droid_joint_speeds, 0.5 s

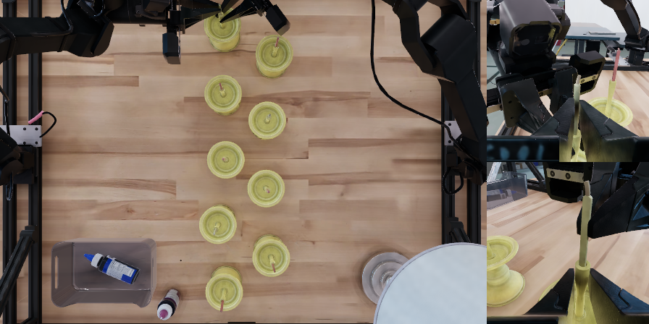R joints -45 147 122 -40 -71 -62, 270 33 110, -56 77 -29, 81 58 -2, 9. L joints 48 115 51 57 46 5, 268 48 150, 2 -99 -10, -100 -2 1, 3. Camera -7 -5 852, 0 0 -100, 0 -100 0

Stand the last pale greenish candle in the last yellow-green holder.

[0.01, 0.00, 0.00, 0.00, 0.00, 0.00, 0.93, 0.00, 0.00, 0.01, 0.00, 0.01, 0.00, 0.78]
